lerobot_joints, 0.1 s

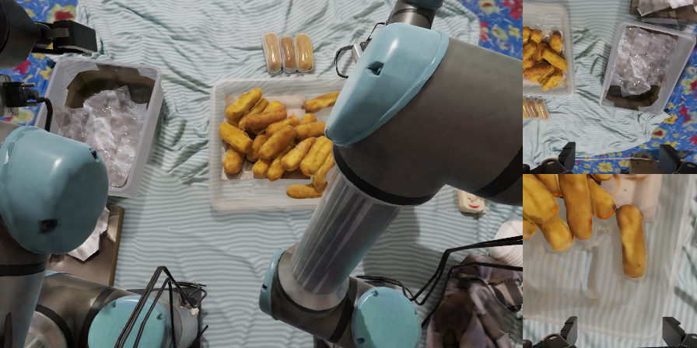R joints 65 -68 109 -131 -89 54, 560 -303 102, 1 2 -100, 98 21 2, 87. L joints 73 -127 112 -104 -81 -16, 373 273 490, 50 2 -86, -3 100 0, 88. Camera 35 12 908, 34 -3 -94, -3 -100 2
{"right_j1.pos": 65.2, "right_j2.pos": -68.2, "right_j3.pos": 109.4, "right_j4.pos": -131.0, "right_j5.pos": -88.8, "right_j6.pos": 53.7, "right_grip.pos": 99, "left_j1.pos": 73.1, "left_j2.pos": -126.8, "left_j3.pos": 112.0, "left_j4.pos": -104.1, "left_j5.pos": -81.0, "left_j6.pos": -15.9, "left_grip.pos": 100}

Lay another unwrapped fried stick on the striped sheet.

{"right_j1.pos": 74.8, "right_j2.pos": -64.2, "right_j3.pos": 107.0, "right_j4.pos": -133.0, "right_j5.pos": -88.2, "right_j6.pos": 55.6, "right_grip.pos": 100, "left_j1.pos": 73.1, "left_j2.pos": -126.8, "left_j3.pos": 112.0, "left_j4.pos": -104.1, "left_j5.pos": -81.0, "left_j6.pos": -15.9, "left_grip.pos": 100}
